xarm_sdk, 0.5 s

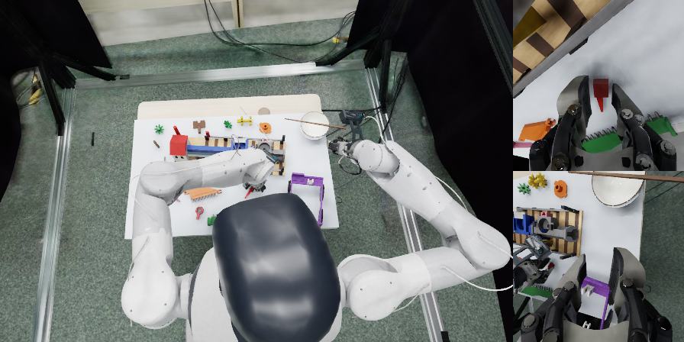R 458 -270 204, 55 30 -78, 0 -93 -36, 27. L 378 3 13, 1 2 -100, -66 -75 -2, 24. Camera 9 16 1235, 33 -2 -94, -5 -100 0
right.set_servo_cartesian([458.0, -270.3, 204.5, -155.1, -31.0, -13.4])
right.set_gripper_position(180)
left.set_servo_cartesian([378.1, 2.5, 13.4, -178.7, 0.7, -41.7])
left.set_gripper_position(159)

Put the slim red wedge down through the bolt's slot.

right.set_servo_cartesian([458.0, -270.1, 204.5, -155.1, -31.1, -13.3])
right.set_gripper_position(185)
left.set_servo_cartesian([376.6, 5.7, 36.0, -178.7, 0.7, -41.9])
left.set_gripper_position(0)
